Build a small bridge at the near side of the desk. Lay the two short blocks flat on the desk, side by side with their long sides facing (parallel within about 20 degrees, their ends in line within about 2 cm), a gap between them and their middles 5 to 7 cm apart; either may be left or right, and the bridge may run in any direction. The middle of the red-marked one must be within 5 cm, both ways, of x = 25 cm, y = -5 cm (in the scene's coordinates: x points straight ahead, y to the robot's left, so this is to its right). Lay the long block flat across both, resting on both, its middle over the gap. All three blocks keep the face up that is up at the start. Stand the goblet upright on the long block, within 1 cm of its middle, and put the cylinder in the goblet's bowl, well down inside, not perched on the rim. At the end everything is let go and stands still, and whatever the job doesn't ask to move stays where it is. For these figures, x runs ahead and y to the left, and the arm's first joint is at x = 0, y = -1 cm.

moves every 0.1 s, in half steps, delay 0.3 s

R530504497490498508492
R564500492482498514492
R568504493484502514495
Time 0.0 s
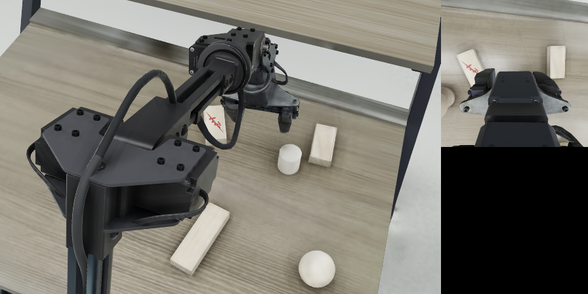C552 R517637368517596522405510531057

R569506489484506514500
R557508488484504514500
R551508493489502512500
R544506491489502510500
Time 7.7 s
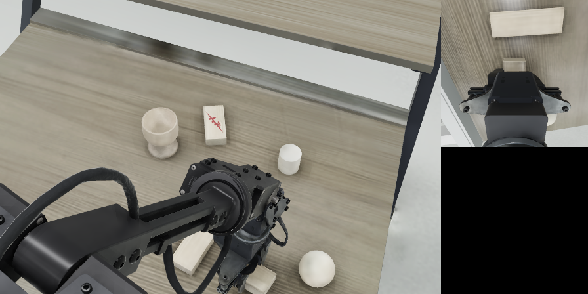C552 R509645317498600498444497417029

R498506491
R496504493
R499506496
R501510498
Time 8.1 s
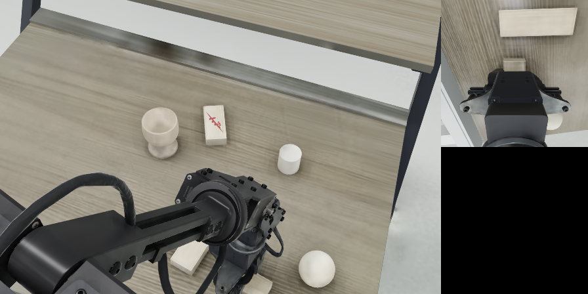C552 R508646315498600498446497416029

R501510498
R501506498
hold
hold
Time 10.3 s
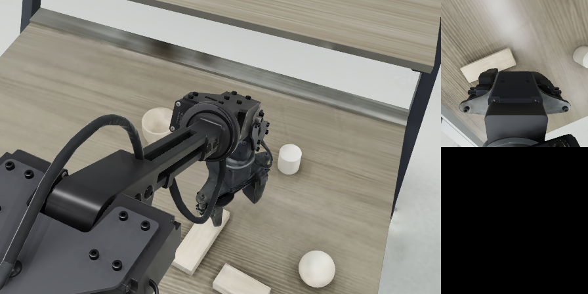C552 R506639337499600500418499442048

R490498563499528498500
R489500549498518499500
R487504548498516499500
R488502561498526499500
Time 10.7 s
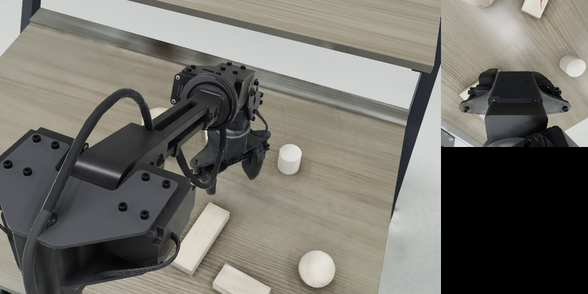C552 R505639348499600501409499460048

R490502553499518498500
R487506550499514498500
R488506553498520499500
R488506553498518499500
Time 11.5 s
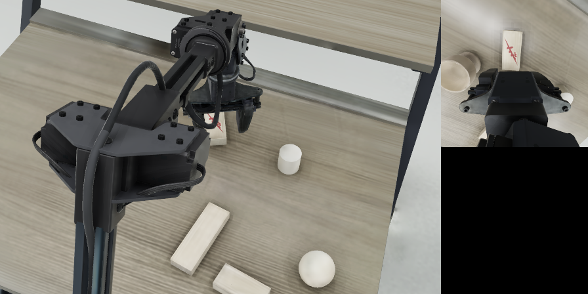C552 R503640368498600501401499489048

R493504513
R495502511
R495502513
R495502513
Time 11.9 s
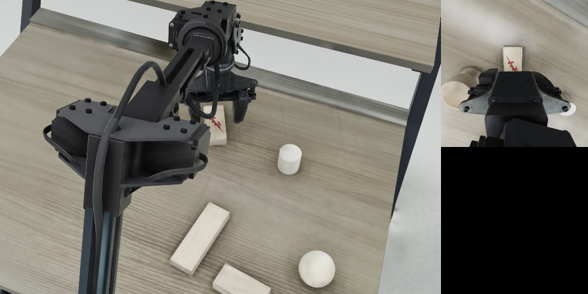C552 R501641373498600501400498494048

R493504511
R493506511
R494504509
R495502503
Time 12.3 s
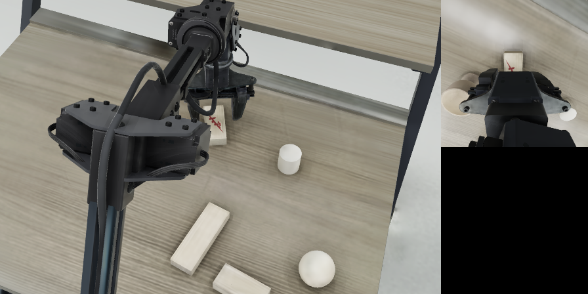C552 R501642375498600501400498494048

R496498501
R496496501
R498496501
R498496501
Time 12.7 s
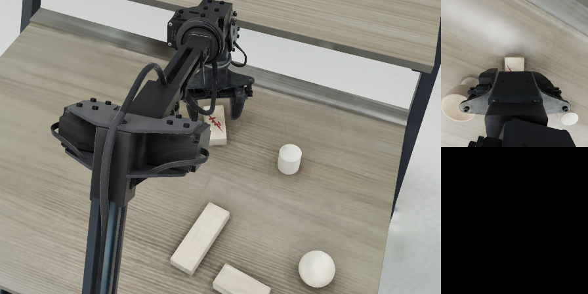C552 R501643376498600501400498494048

hold
hold
hold
hold
hold
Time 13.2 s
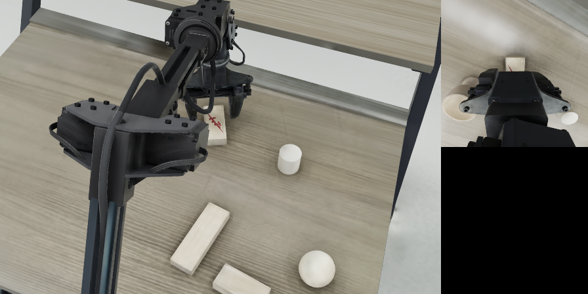C552 R500643376499600500400499493048

R500508500
R500514500
R500516500
R502516501
R501514502
R501516502
R503514505
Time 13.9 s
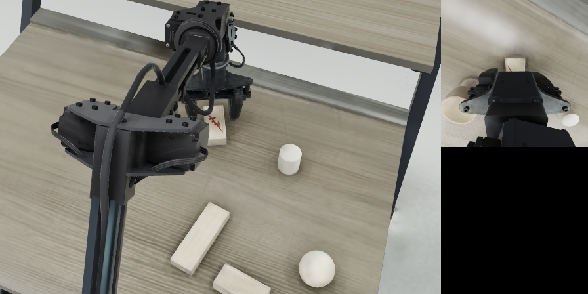C552 R500644376499600500400499493048

R503516505
R501518504
R501512502
R501506502
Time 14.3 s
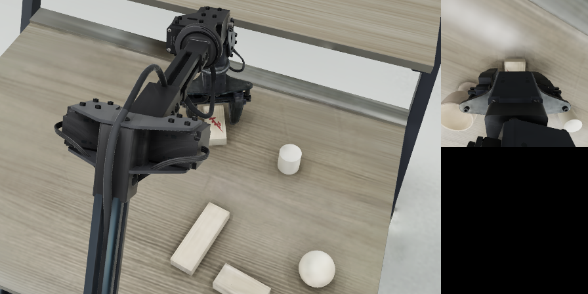C552 R500647377499600500400499493048

hold
hold
hold
hold
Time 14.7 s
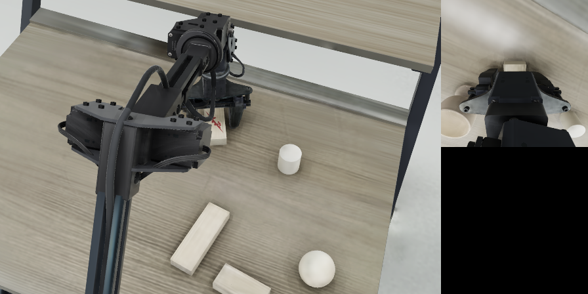C552 R500649377499600499400499493048

hold
hold
hold
R502498501500500500460
R501500498500500500460
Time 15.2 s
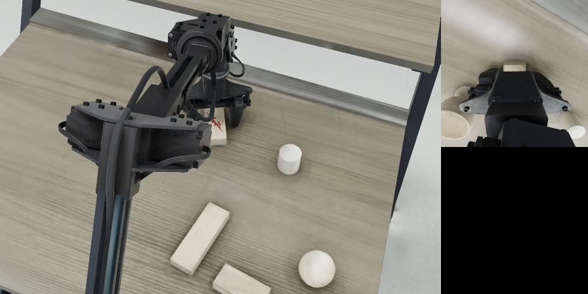C552 R500649377499600500400499493048

R501502498500500500466
R500498500500500500473
R502498501500500500473
R500498500500500500473
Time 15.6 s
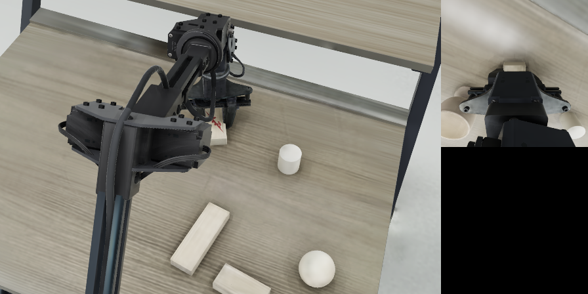C552 R500649377499600500400499493029

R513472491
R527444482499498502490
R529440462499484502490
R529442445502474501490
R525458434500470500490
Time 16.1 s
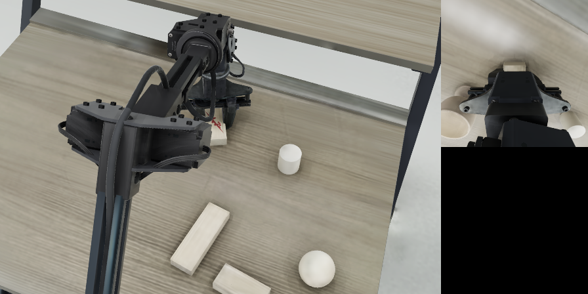C552 R501648376499600499400499492029

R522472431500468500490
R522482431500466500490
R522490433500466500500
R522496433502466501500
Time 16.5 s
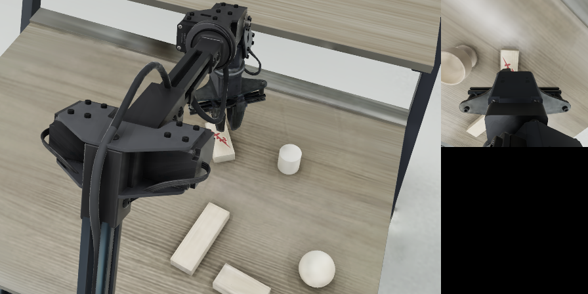C552 R505639366499600498404498472006

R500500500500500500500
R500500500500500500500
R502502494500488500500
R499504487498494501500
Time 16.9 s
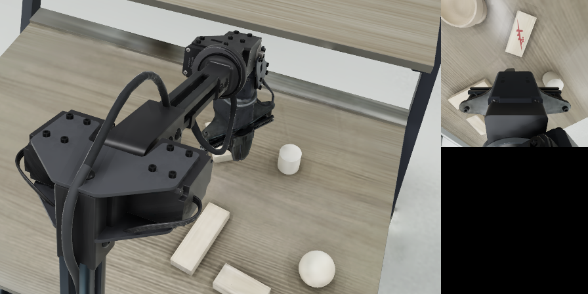C552 R508638355499600498412498452000

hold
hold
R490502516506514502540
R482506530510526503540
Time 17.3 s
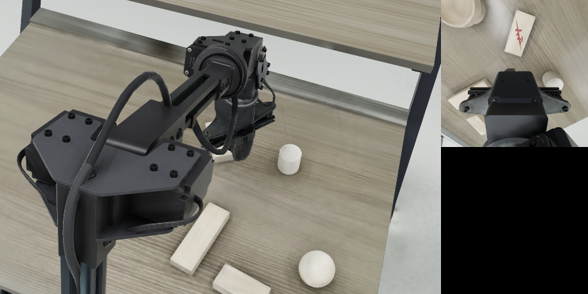C552 R508638355499600498413498450000

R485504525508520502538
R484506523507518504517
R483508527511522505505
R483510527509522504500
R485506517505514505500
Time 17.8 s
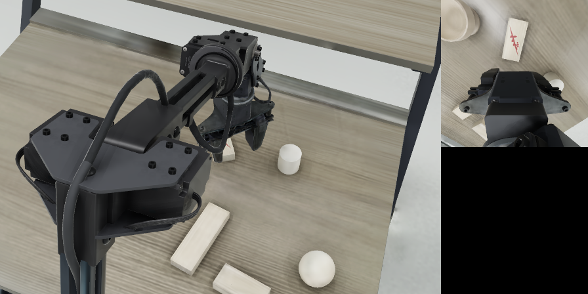C552 R507639358500600501408501461046

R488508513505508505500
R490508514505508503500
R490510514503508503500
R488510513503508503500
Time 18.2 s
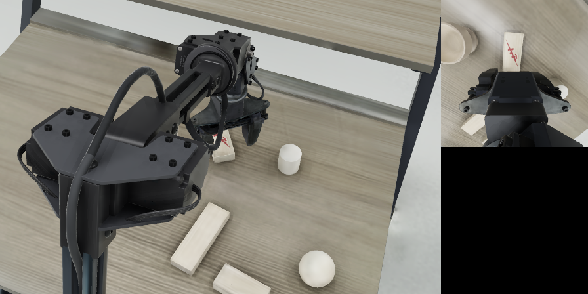C552 R505640361499600506404501472048

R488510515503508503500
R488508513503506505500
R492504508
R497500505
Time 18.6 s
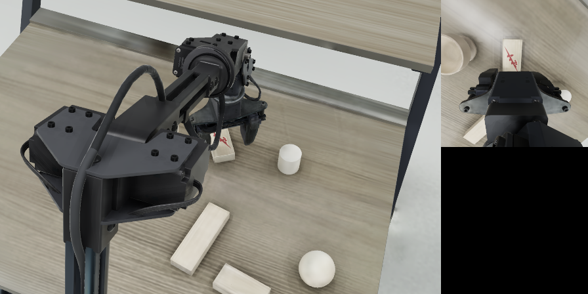C552 R504642363499600508403501477048

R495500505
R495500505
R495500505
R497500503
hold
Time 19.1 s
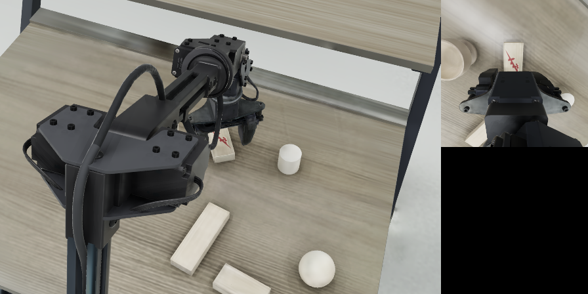C552 R504643364499600508402500478048

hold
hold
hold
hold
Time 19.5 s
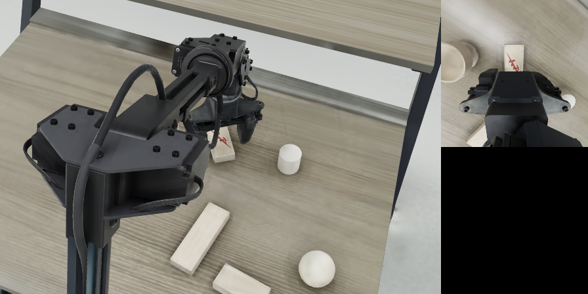C552 R503643364498600509402500479048

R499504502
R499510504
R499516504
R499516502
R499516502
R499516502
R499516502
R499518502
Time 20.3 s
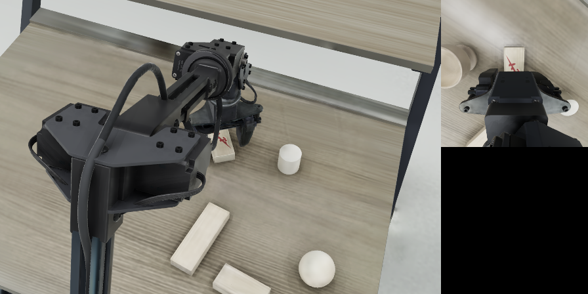C552 R503645365498600509402500479048

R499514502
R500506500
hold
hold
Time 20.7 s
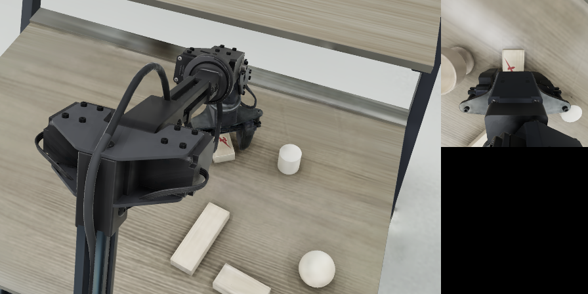C552 R503648366498600509402500479048

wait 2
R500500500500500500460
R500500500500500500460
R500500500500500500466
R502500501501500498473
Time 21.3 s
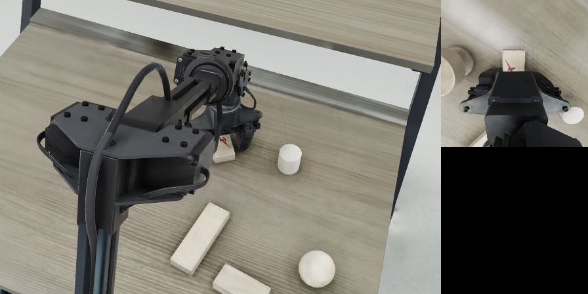C552 R503649366498600509402500479041

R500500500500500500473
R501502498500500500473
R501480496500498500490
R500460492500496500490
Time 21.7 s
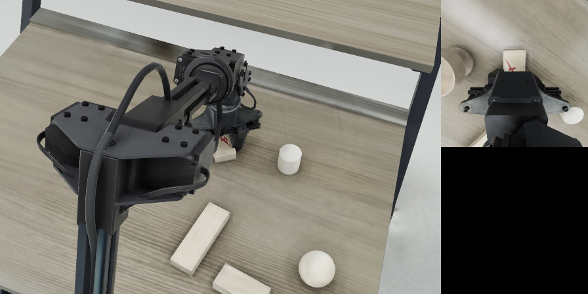C552 R503649366498600509402500479029

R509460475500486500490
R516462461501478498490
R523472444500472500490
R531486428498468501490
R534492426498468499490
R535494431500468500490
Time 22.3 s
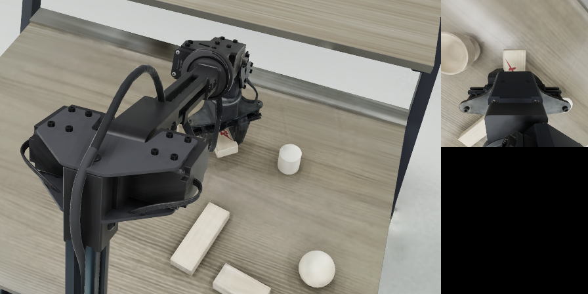C552 R504642362497599510406501466029

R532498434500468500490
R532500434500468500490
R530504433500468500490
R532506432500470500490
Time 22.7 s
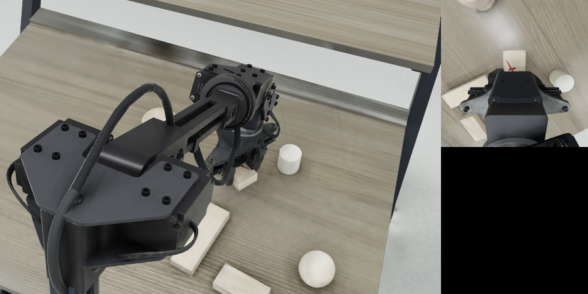C552 R509641349494600506419499441029

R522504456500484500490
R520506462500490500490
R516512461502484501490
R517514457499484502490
